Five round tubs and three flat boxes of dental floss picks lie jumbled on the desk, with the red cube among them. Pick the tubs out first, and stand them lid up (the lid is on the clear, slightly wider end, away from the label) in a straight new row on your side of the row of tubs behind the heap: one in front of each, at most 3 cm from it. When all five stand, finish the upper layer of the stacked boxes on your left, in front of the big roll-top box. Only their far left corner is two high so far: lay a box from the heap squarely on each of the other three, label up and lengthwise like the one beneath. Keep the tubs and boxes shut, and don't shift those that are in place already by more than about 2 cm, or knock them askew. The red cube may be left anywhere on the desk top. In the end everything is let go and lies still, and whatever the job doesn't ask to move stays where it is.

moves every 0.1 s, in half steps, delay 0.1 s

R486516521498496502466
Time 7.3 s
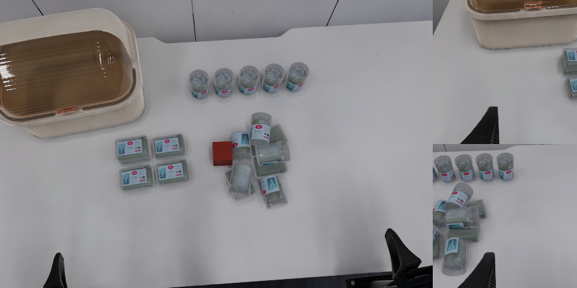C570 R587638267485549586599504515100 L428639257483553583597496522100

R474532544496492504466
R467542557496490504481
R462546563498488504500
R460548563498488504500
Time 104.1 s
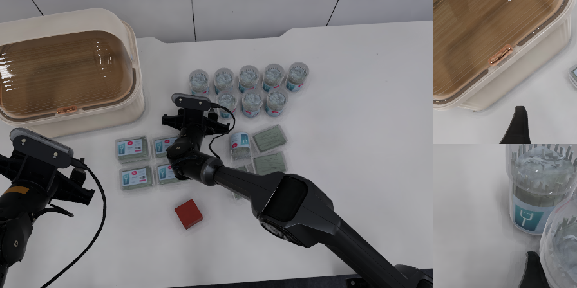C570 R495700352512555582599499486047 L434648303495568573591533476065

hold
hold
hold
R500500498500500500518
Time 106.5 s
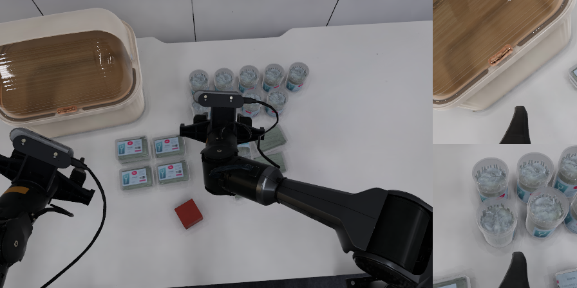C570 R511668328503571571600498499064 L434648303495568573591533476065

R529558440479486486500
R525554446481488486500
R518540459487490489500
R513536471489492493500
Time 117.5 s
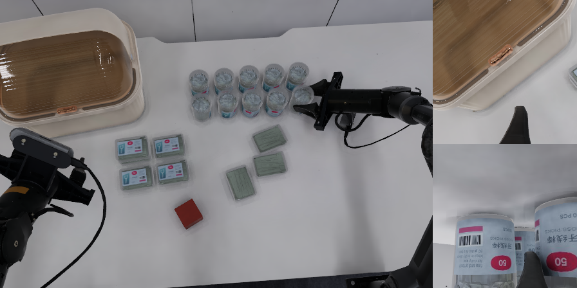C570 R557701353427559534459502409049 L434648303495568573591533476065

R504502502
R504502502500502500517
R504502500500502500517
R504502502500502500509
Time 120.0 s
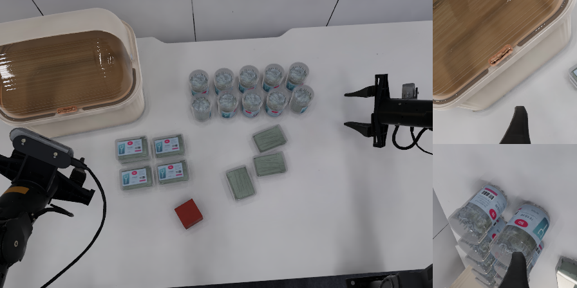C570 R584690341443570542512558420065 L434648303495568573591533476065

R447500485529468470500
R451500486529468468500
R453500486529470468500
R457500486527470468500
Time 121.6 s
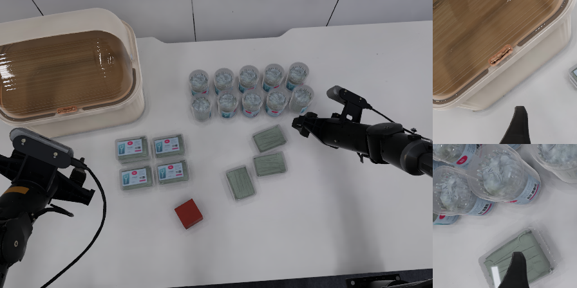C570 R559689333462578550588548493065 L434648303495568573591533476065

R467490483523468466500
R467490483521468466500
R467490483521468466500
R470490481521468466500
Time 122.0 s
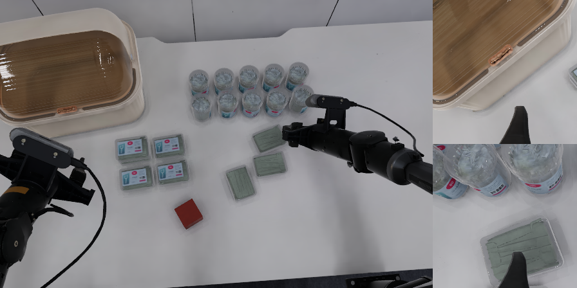C570 R553687331467578553594529515065 L434648303495568573591533476065

R470490481521466464500
R470490479519466464500
R474492480517468465500
R479492484512474473500
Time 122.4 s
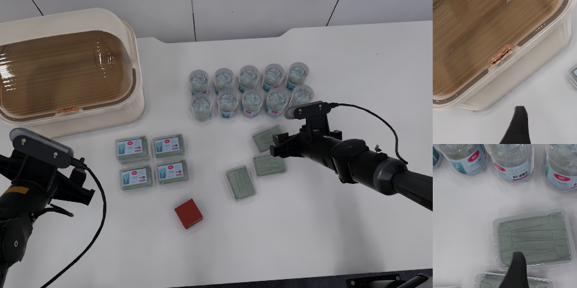C570 R546685328471579555593509535065 L434648303495568573591533476065

R485500489508488483500
R489506493503496490500
R490508495
R490514495
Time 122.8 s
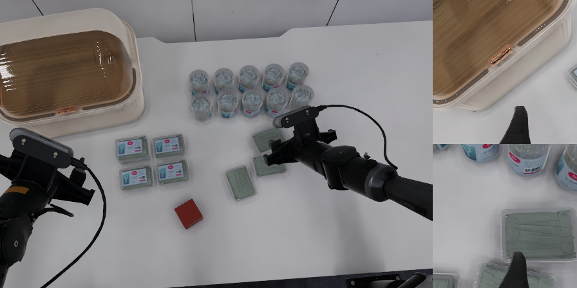C570 R545685326474579556592502539065 L434648303495568573591533476065

R488516495501498494500
R488516495501498494500
R490512495501498494500
R494506497
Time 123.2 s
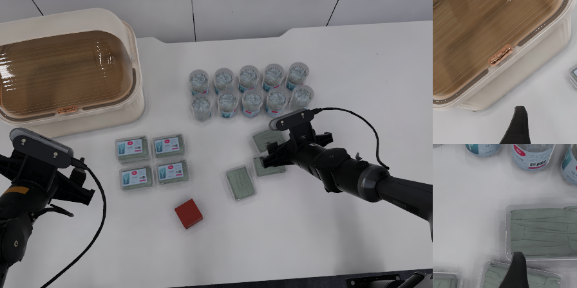C570 R543687326476580555592501539065 L434648303495568573591533476065

R496502500
hold
hold
hold
hold
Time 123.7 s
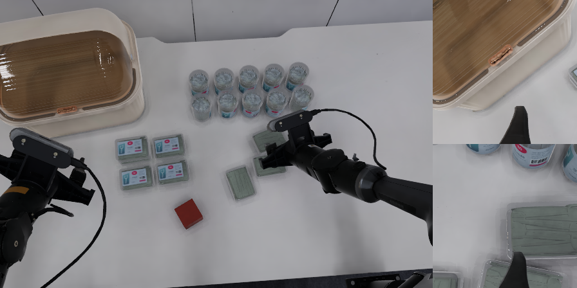C570 R543688325476580555592500539065 L434648303495568573591533476065

hold
hold
hold
hold
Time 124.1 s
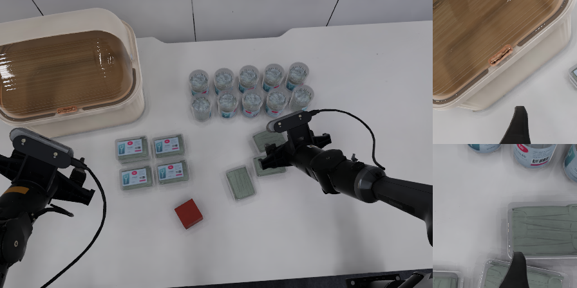C570 R543688325476580555592500539065 L434648303495568573591533476065

R493524515500500500533
R488542525500500500533
R487550529500502502518
R494532524
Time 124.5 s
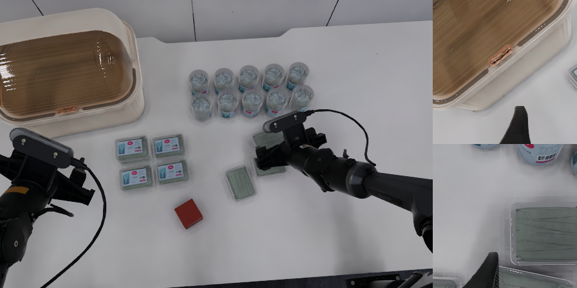C570 R541694327476581554591500541097 L434648303495568573591533476065

R496524522
R500522522
R502524522
R502522518
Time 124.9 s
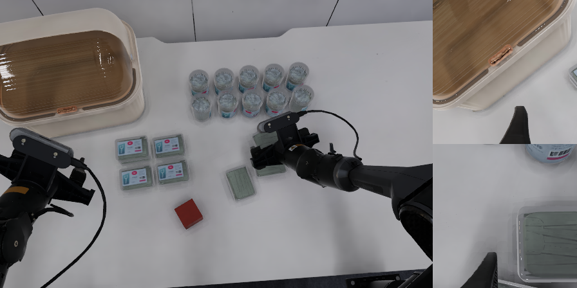C570 R539699329476581554591500541097 L434648303495568573591533476065

R503516516
R503512516
R503512516
R505512516
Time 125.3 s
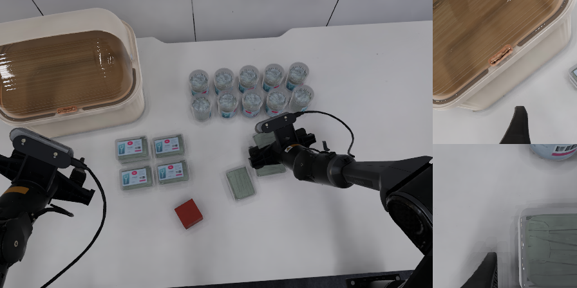C570 R539702330476581554591500541097 L434648303495568573591533476065

R505512516
R507508511
R507504507
R508504505
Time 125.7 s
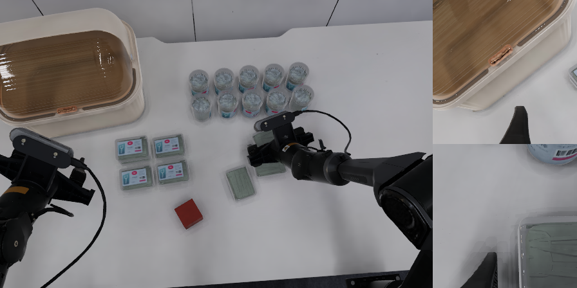C570 R538704332476580555592501540097 L434648303495568573591533476065

R508502505
R508502503
R508502503
R508502503
R506502503
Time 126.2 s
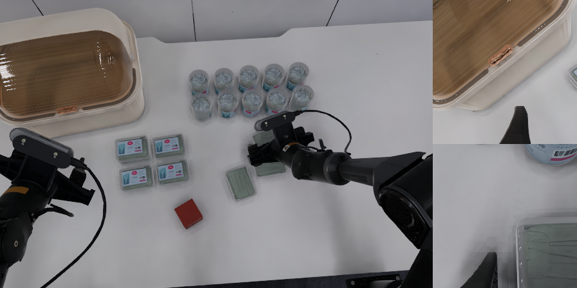C570 R539704332476580555592501539097 L434648303495568573591533476065

hold
hold
hold
hold
R500500500502498500495 L500500502500500500513
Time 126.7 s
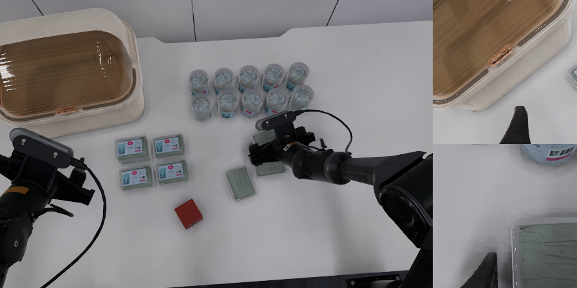C570 R539704333476580555592501539097 L434648303495568573591533476065

R500500500502500500495 L500500502500500500513
R500500498500500500490 L500500500500500500506
R500502496500502500490
R500500496500502500490
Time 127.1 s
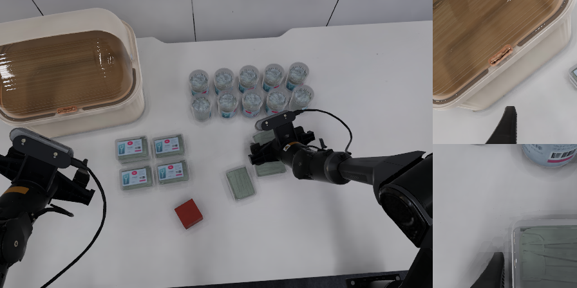C570 R539704333476580556592500540085 L434648303495568573591533476077

R502500498500502500490
R502500498500502500490
R500500498500500500490
R500500498498500500495
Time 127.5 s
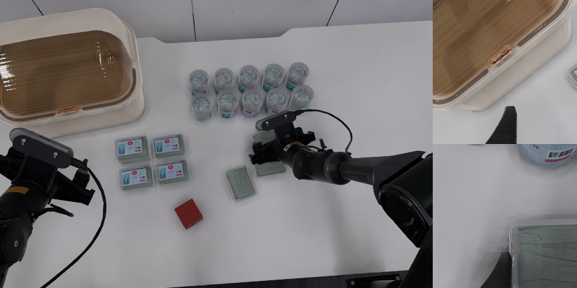C570 R539704333477580556592500539080 L434648303495568573591533476077

R500500498498500500495
R502478498498500500495 L512498505507512509500
R504456498498502500505 L523494508516522520500
R497436494495502506500 L533494511522530528500
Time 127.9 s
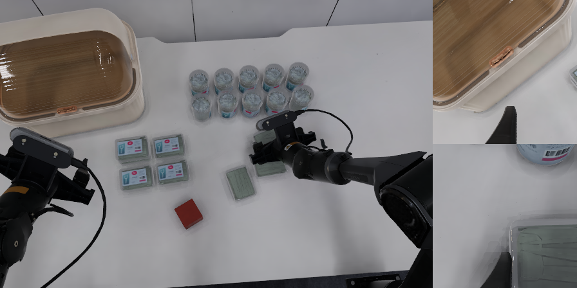C570 R540703333478580555592499539080 L434648304496566575590535474077

R489426491495502514500 L537494509523534530500
R472434481490504527500 L539492508525536530500
R460442474485504537500 L540492506525536530500
R455452466478506542500 L542492506525536530500
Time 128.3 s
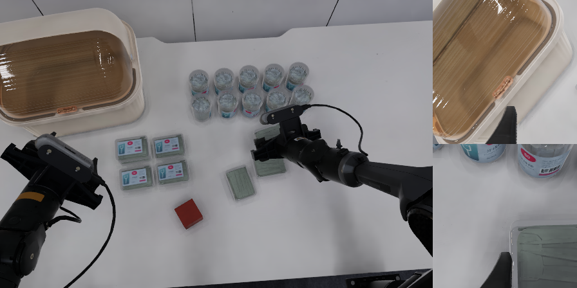C570 R538693330471580552593510535080 L441647305502555583576554463077

R457458462476508544500 L542490506527536531500
R457456460474510546500 L544490504527536531500
R456452458474510546500 L544490502527536531500
R453444460474508546500 L546490498525538530500
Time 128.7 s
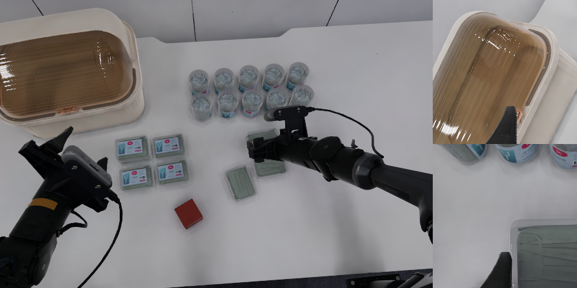C570 R534689325458579545591532528080 L446646306509545589560569459077

R453440460472508546500 L546492498525538530500
R455438462470508544500 L549492496525538530500
R457438460470508544500 L551496494524538528500
R457436460470506542500 L549500494522536528500
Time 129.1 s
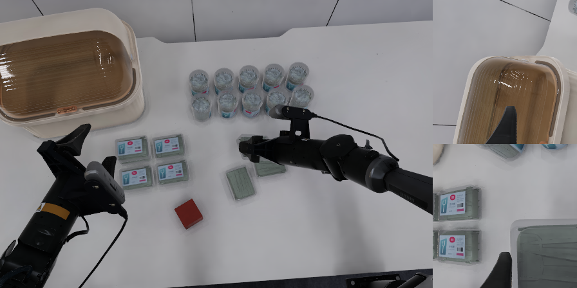C570 R527682318443574536582556515080 L453644306520533592538584461077

R457434460470504540500 L549502494522536528500
R457430460468504541500 L547504492521536530500
R459424460468504541500 L547504490521536530500
R459420462468504541500 L545504488521536530500
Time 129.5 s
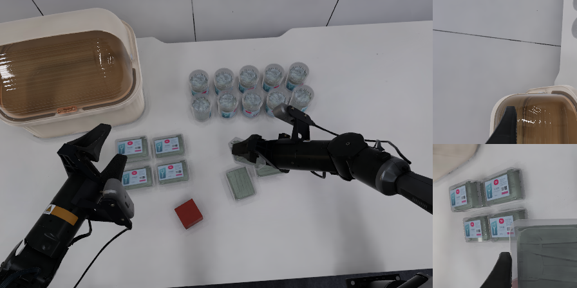C570 R522675312430567527569572501080 L460642305534524591518593468077

R459416464468506541500 L545504488521536530500
R461414466468506541500 L545506486521538530500
R463412467468504543500 L545508486521536530500
R463410467468502543500 L543508486524536528500
